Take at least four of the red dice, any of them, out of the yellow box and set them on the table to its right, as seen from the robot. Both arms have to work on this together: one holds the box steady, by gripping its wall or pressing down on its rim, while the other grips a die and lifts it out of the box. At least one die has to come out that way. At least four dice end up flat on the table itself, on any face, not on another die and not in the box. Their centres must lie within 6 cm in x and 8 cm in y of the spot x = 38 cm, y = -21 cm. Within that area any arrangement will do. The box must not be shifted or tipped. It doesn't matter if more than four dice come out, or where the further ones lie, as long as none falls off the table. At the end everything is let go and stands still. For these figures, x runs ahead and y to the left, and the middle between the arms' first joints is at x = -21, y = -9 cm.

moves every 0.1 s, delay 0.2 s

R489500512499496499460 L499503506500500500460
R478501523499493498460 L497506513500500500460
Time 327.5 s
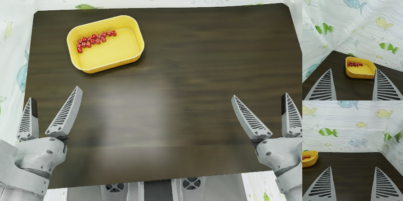C575 R572615288496537593600500505119e559575129 L446613288499536593594470512119e461575126

R464499534500489498460 L496508519500500500460e477527516
R455499540501486498460 L496508523500500500460e470529519
R451501543501485498460 L498510526499501501460
R450503543502485498460 L497511529499501501482
R449504543502485498475 L496511532499500501500e480534534
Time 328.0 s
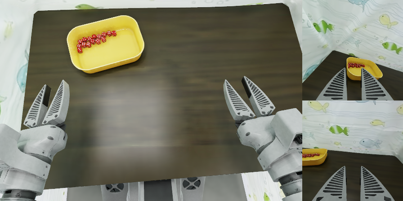C575 R553619302479540589597498524026e568593144 L443618297499538593595470513027e454586134

R449506542501485497500 L495511533e478531536
R450508541499484497500 L495511533499501502500
R451509541498485497500 L495511532498501502500
R450510541496485496500 L495510532497500502500
R450511540495485496500 L495511532497500503500
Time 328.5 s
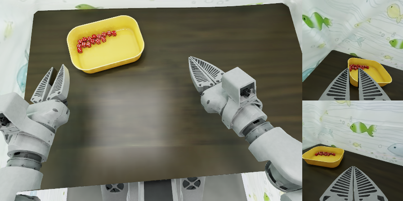C575 R526625321457543579587496549000e576610177 L440625312499541591595473513025e446601151

R453511541494486495500 L495510533497501503500
R452512540493486494500 L493511532496500503500
R453513541493486493500 L492511532496500504500
R454513541492486492500 L493511532496500504500
R456513540493487492500 L493509528496500503500
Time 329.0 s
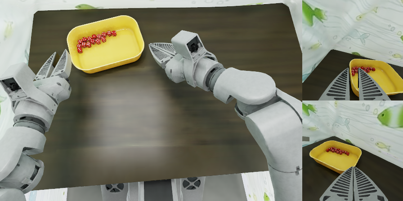C575 R498636336443558558570498572000e575611216 L438632327497547588596478515025e442610171

R457511540494487493500 L494508526496500503500
R462508534495489496500 L494507522497500503500
R469504530497491497500 L495505518497500503500
R482500517499495498500 L496503510498500502500
R494494509 L498500504e494499505
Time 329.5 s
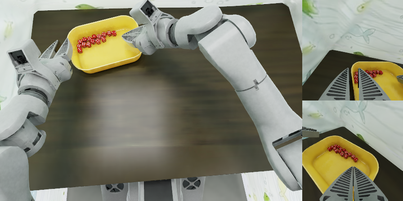C575 R478647350440571536553501585000e567599246 L435636339495553585597484516025e438613187

R498497502
hold
hold
hold
hold
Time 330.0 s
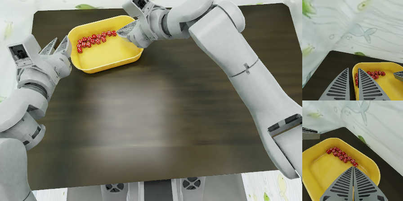C575 R476645353440571536552500586000e563595251 L434636340495553584598485516025e437613190

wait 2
R495500505500502500506 L501513511
R491500510500504500500 L501527522
R488500514500506500500 L498525520
R488500517500507500500 L497518515
R489502513500505500500 L498509508500500501495
R491504511500504500500 L499502503500500501495
R496509508 L499498501501500500491
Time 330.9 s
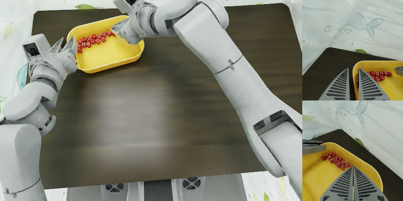C575 R470647358443571540558500581000e556593252 L435647347495554584598484516022e436613193

R499512504 L498499501500500500491
R503513501 L499500500500500501493
R504513498 L499500500500500501495
R507509496 L499500500500500500495
R509506495 L499500500500500500495
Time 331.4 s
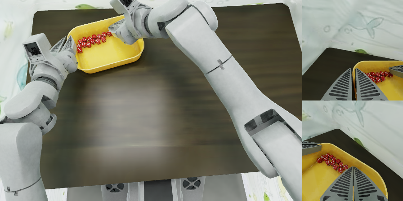C575 R468650360443571542559500580000e553593251 L435647348495553584598485516006e435613193

R511505493 L500500500500500500495
R513505491 L500500500500500500495
R513499492 L500500500500500500506
R511493493
R510493495499501500534
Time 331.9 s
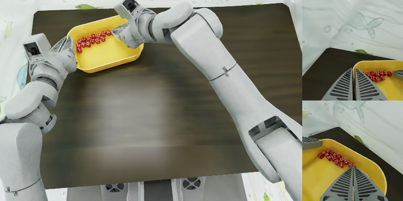C575 R472650357443571542559500580000e556596249 L434647348495553584598485516005e435613193

R509497496499500500534
R507501497499500500521
R504502498
R502502498
R502503498
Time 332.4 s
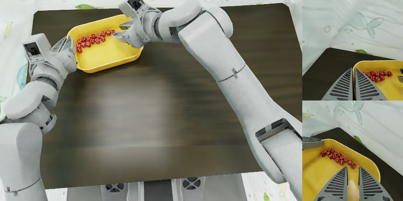C575 R475647356444571542559499580034e559597248 L434647348495553584598485516005e435613193

R502503498
R502503498
R501502499
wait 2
R493498506500500500467
R486495512500500500467
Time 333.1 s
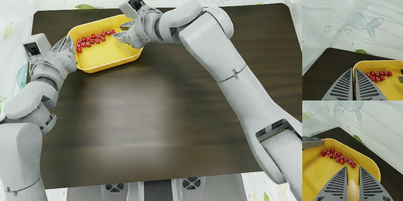C575 R475648355444571542560500580034e558596249 L434647348495553584598485516005e435613193

R481493516501500501487
R482496516
R489503510
R495508506
R500511503
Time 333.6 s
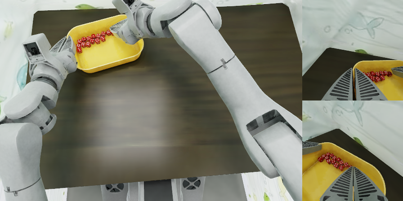C575 R469649359443571541560502580000e553593251 L434647348495553584598485516005e435613193

R502511500
R504508497
R507507494
R511507492
R513507490
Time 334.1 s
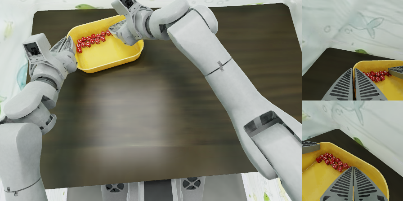C575 R469651360442570542559501580000e553594250 L434647348495553584598485516005e435613193

R513500491
R511494493
R509493496500500499534
R507493498501500499534
R505497499500500499523
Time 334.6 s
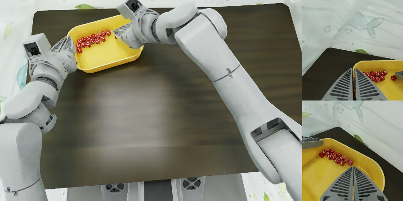C575 R473649356443571542560501580011e557596248 L434647348495553584598485516005e435613193

R503499501
R502499502
R501499503
R501498503
R500497503
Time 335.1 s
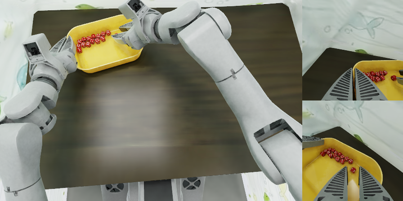C575 R475650355443571541560501580033e558597248 L434647348495553584598485516005e435613193

R500497502
hold
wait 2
R497506501
R494513502
R494513502
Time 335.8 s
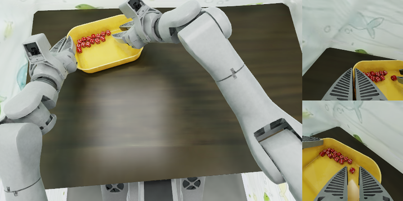C575 R475650356443571542560501580033e558597248 L434647348495553584598485516005e435613193

R495510501
R497506501501500500474
R498503501501500500474
R500502499500500500491
R500502498499500500491
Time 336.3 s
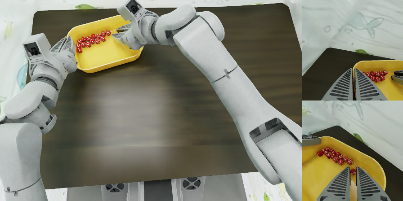C575 R473653357443570542560500580017e556596248 L434647348495553584598485516005e435613193

R502492497499500500491
R503482497
R512469498
R520462496
R539466495
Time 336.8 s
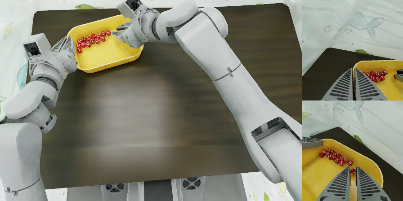C575 R474646356443571541559501580017e560596249 L434647348495553584598485516005e435613193

R553472494
R565488493
R568502490
R567517490
R564526490
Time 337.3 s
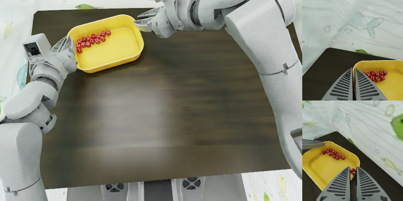C575 R500633354443570542560501580017e576596248 L434647348495553584598485516005e435613193

R549537490
R536543491
R520539492
R511533494
R504524496
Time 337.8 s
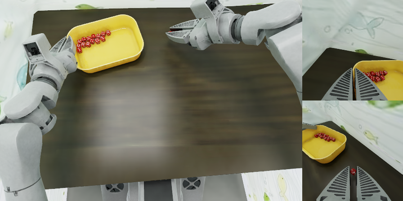C575 R522647352443571542560500580017e590599240 L434647348495553584598485516005e435613193

R503518497
R501511498
R500507497
R499505497
R499505498
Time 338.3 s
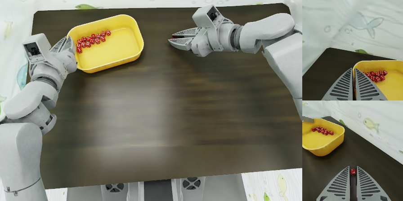C575 R523653352443571542560501580017e591601237 L434647348495553584598485516005e435613193

R499504498
R500504498
R500503498
R500502499
hold
hold
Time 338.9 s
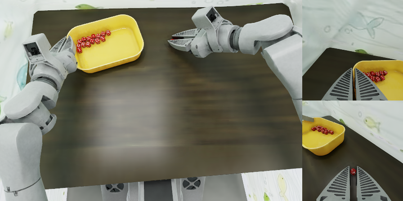C575 R523653352443571542560501580017e590601237 L434647348495553584598485516005e435613193

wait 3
R500501499500500500518
R500501499500500500518
R499491500500500500514
R498480502
R489468504
R482460505
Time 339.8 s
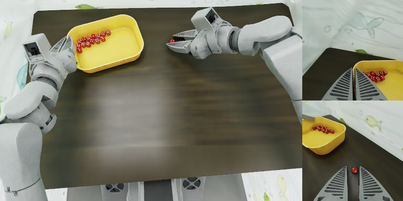C575 R523653350443571541560501580033e589601238 L434647348495553584598485516005e435613193

R464461505501500500467
R451466505501500500467
R441472507502500501487
R438478508
R436487505
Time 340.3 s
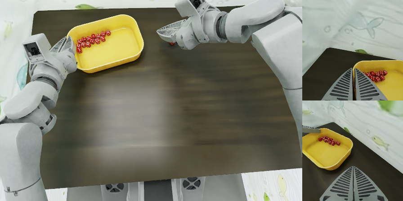C575 R505639351444572542560500580000e580598244 L434647348495553584598485516005e435613193

R436492506
R436498505
R437502505
R444507506
R451510506
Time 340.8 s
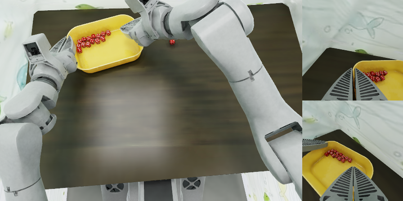C575 R474640352445572542560500580000e559596248 L434647348495553584598485516005e435613193

R467513506
R478514505
R490513505
R495512503
R500511501
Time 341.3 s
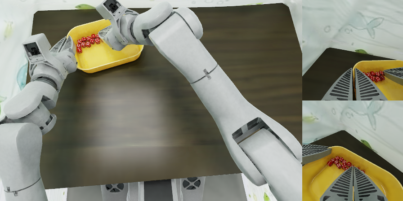C575 R460649354444571542560500580000e547594247 L434647348495553584598485516005e435613193

R502510499
R505506495
R508505491
R512506486
R514506484
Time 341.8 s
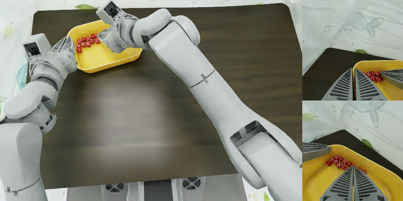C575 R460651353443570543560500580000e548596245 L434647348495553584598485516005e435613193

R513499487
R511493490
R509492495499500500534
R508492499500500501534
R506495500500500501523
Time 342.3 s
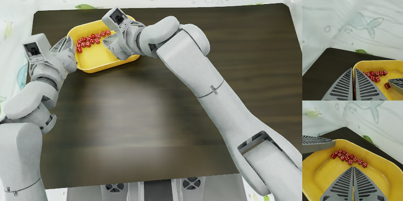C575 R465650347444571542560500580011e551599242 L434647348495553584598485516005e435613193

R502497500
R501498500
R500498500
R500498501
R500498501
R500498500
hold
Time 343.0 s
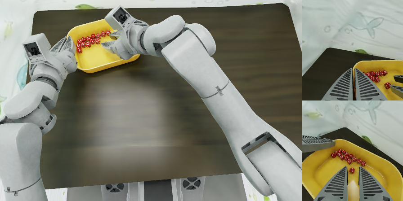C575 R466649347443571542560500580033e553600242 L434647348495553584598485516005e435613193

hold
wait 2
R497507501
R494515501
R493514502
R494510502
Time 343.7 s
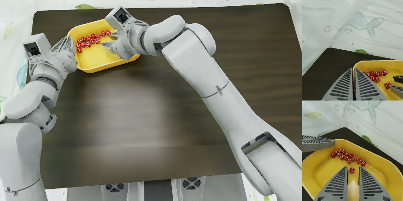C575 R465651348443571542560501580033e552600242 L434647348495553584598485516005e435613193

R496505502500500499474
R498502502501500499474
R499498503501500499491
R500496502501500499492
R502487501501500500492
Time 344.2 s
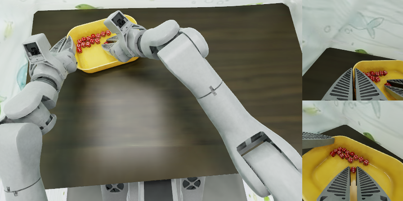C575 R464654347443571541560502580017e551600242 L434647348495553584598485516005e435613193

R503479501
R512471500502500501490
R520464499
R537468496502500501490
R549474493502500502490
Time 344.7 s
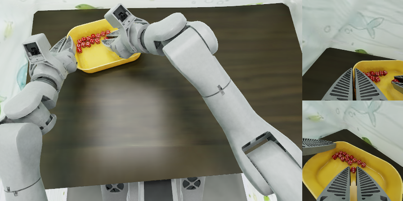C575 R468643347442570542560501580017e556600242 L434647348495553584598485516005e435613193

R559486492
R562496490501501500490
R564504490
R563510488
R560519489
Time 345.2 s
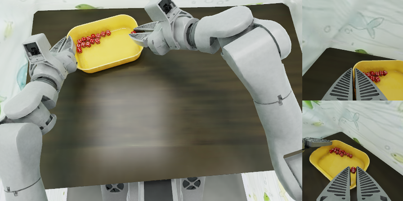C575 R496634344440567544560501580017e575603238 L434647348495553584598485516005e435613193

R556526490499499498490
R543532491498499497490
R534535494498500497490
R519531495
R510526497499500498490
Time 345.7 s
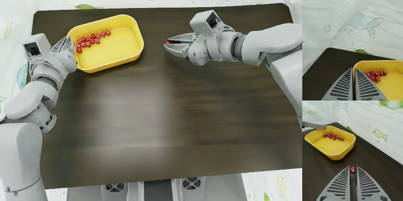C575 R521646341442569543560500580017e591604229 L434647348495553584598485516005e435613193

R504518499
R502514500
R501508500
R500504500
R500502500
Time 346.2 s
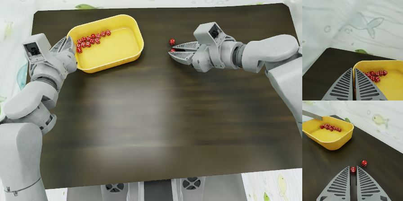C575 R523654340443570542560501580017e593605226 L434647348495553584598485516005e435613193

R500502501
R500502501
hold
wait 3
R499500500499500499519
R499500500499500499519
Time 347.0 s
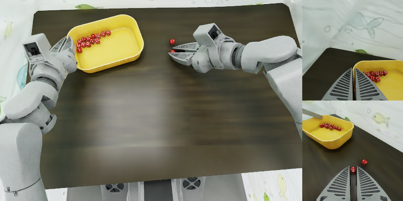C575 R524654340443570542560500580017e593605226 L434647348495553584598485516005e435613193

R499488502500500500515
R498479502
R488468504
R478463505
R458465507500500500467
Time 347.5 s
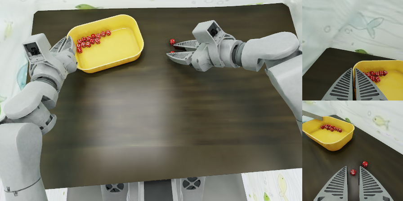C575 R522649340444571542560500580033e590604230 L434647348495553584598485516005e435613193

R446469511501500500467
R438475514501500501487
R437483515
R435490513
R434494513
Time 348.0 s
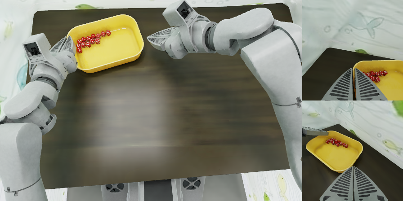C575 R496638344444571542560500580000e575602240 L434647348495553584598485516005e435613193

R434500512
R434504512
R441509511
R448512509
R464516507
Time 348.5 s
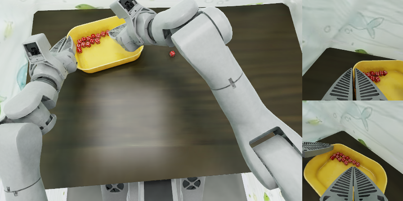C575 R465641350444571542561501580000e552597246 L434647348495553584598485516005e435613193

R476517505
R489517504
R496514501
R501512499
R503513497
